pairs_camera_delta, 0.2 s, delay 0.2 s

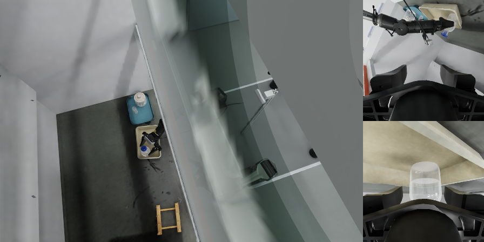R -229 182 1302, -59 76 25, 71 65 -29, 77. L 29 237 1070, -74 -52 44, -51 85 15, 66. Camera 1325, 0 -39 -92

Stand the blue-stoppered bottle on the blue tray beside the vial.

R: position x=-3 y=+6 z=+0 rotation rx=+0.3 ry=-0.1 rz=-0.5 grip=-1 | L: position x=+0 y=+0 z=+0 rotation rx=+0.1 ry=+0.0 rz=+0.0 grip=-1
